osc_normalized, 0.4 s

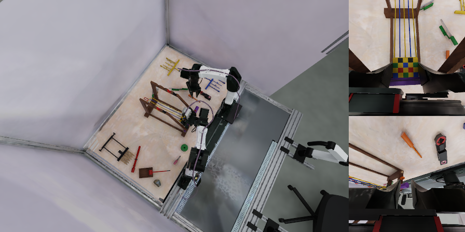R 268 -207 129, -13 16 -98, -68 -73 -3, 31. L 240 -17 116, 85 2 -52, 4 -100 2, 72. Camera 128 300 1298, 15 -24 -96, -84 -54 1

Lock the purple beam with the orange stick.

[0.108, -0.076, -0.166, -0.008, 0.009, 0.430, 0.30, 0.000, 0.000, 0.000, 0.000, 0.000, 0.000, 0.30]
